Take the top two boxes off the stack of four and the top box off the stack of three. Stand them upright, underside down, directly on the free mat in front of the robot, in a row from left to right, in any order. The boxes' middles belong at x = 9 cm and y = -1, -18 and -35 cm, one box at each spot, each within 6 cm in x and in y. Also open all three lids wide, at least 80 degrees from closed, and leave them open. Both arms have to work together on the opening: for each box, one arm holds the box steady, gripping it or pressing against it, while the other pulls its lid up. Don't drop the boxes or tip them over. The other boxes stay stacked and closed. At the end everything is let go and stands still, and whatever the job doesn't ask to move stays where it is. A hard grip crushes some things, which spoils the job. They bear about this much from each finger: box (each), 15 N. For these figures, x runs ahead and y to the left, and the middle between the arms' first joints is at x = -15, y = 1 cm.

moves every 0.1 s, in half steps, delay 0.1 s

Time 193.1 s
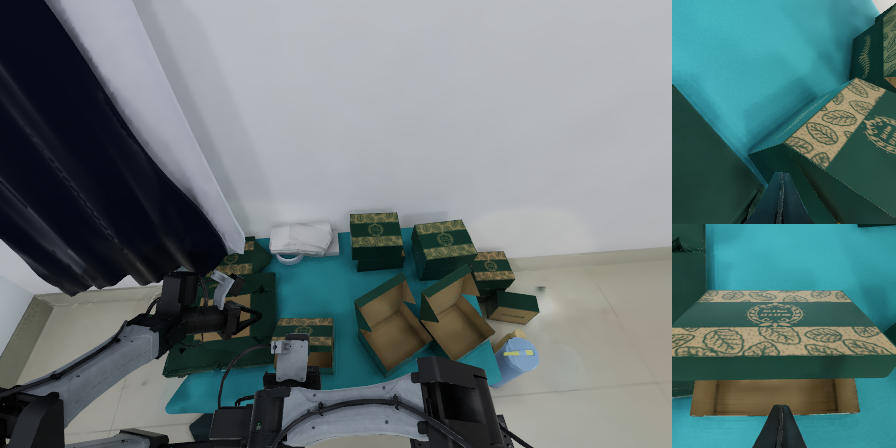C552 R477678298503568573600497499000 L450685324578557527561444444000

R498538486 L502506416506528485500
R499540490 L512506417508530483500
R496542496 L519510410508532483500
R498544498 L527516409504530482500
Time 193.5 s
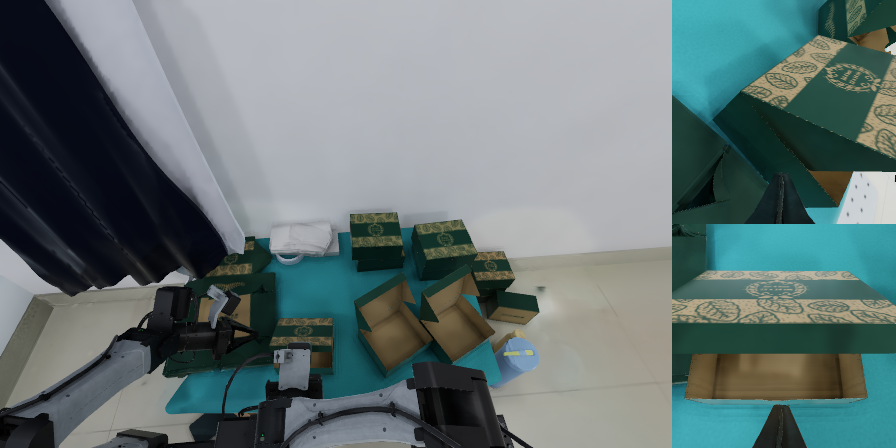C552 R477682296501568573600500500000 L450686312584551518549442435000

R498542500 L536514418504526484500
R500536500501502494500 L545512443501518488500
R498528500501500494500 L549510459497510492500
R498524502 L544512469489504495500
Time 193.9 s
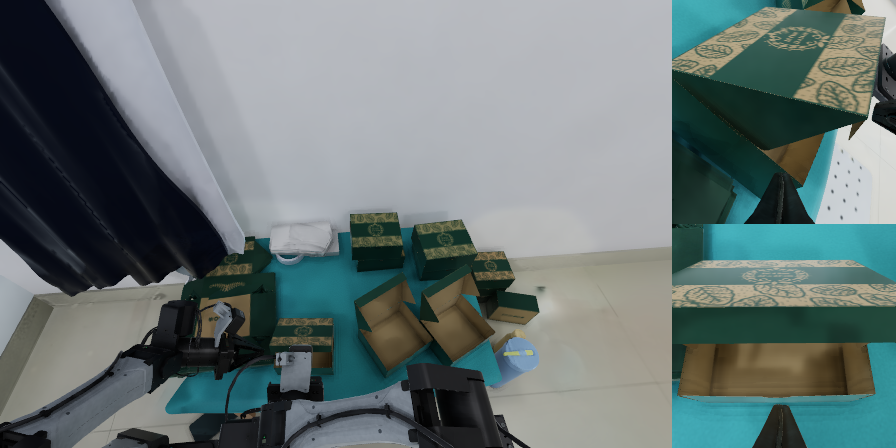C552 R477685296501568573600500499000 L456686306589544512537446425000

R498522502 L538520472482498500500
R498522502501500494500 L529524477484496502500
R498522502501500494500 L524528481481494504500
R500518500 L512530481481494504500
